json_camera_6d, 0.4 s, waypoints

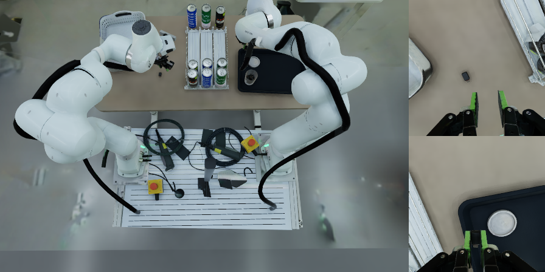R 225 -479 1205, 0 24 97, 97 22 -6, 14. L -204 -351 1147, 5 12 99, 90 42 -10, 34. Camera 1151, 0 -24 -97
{"right": {"position": [0.225, -0.479, 1.205], "rotation": [0.233, -0.943, 0.237, 0.973, 0.225, -0.060], "gripper": 0.014}, "left": {"position": [-0.204, -0.351, 1.147], "rotation": [0.428, -0.900, 0.082, 0.902, 0.421, -0.097], "gripper": 0.034}}

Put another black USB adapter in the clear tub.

{"right": {"position": [0.244, -0.368, 1.160], "rotation": [0.235, -0.943, 0.237, 0.972, 0.227, -0.062], "gripper": 0.000}, "left": {"position": [-0.247, -0.341, 1.195], "rotation": [0.277, -0.953, 0.125, 0.960, 0.271, -0.065], "gripper": 0.033}}
